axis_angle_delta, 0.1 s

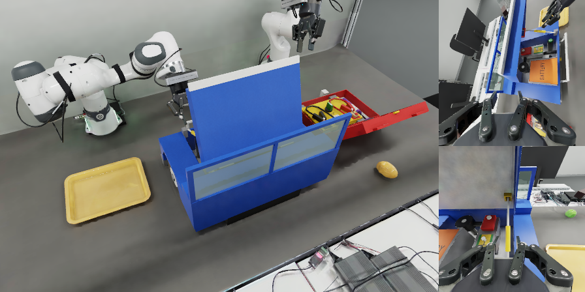R 473 -195 308, 75 0 -66, 0 -100 0, 42. L 522 252 531, 53 -34 -78, -85 -17 -50, 52. Camera 1335 -459 1077, -64 29 -71, 41 91 0

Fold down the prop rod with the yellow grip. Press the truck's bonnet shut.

right position: 0.0 0.0 0.0; gripper: 4.2
left position: 1.8 -3.2 2.4; rotation: 0.08 0.11 -0.99 4.0; gripper: 5.2
